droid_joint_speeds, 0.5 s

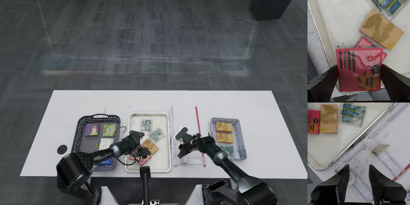R joints 24 70 -35 12 39 -32, 220 -171 117, 28 26 -92, 70 -71 1, 37. L joints -50 93 -49 3 42 -42, 199 78 75, 11 -6 -99, -22 -98 3, 76. Camera -84 -18 1031, 54 0 -84, -1 -100 -1

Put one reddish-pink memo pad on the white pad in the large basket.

[0.00, 0.00, 0.00, 0.00, 0.00, 0.00, 0.61, 0.16, -0.12, 0.06, -0.01, 0.05, 0.13, 0.29]
